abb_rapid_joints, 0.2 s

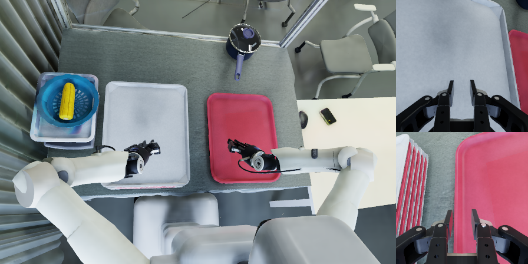R joints -87 -39 132 -114 -60 28 -29, 400 -158 150, 59 27 -77, -1 -94 -34, 29. L joints -85 45 -131 -113 54 24 23, 399 188 146, 57 -29 -77, -1 -94 35, 30. Camera 151 201 1140, 28 -20 -94, -5 -98 19
T_ROB_R: MoveAbsJ [-87.4,-38.9,132.3,-113.8,-59.7,27.9,-29.2], vmax, fine, tool0;
T_ROB_R: g_MoveTo 29.1;
T_ROB_L: MoveAbsJ [-85.5,45.3,-131.0,-113.3,54.3,24.2,23.0], vmax, fine, tool0;
T_ROB_L: g_MoveTo 29.5;

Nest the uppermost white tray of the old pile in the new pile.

T_ROB_R: MoveAbsJ [-85.5,-33.5,128.8,-113.3,-64.5,30.9,-32.8], vmax, fine, tool0;
T_ROB_R: g_MoveTo 29.9;
T_ROB_L: MoveAbsJ [-87.3,50.4,-133.9,-111.9,49.8,20.4,19.1], vmax, fine, tool0;
T_ROB_L: g_MoveTo 30.1;
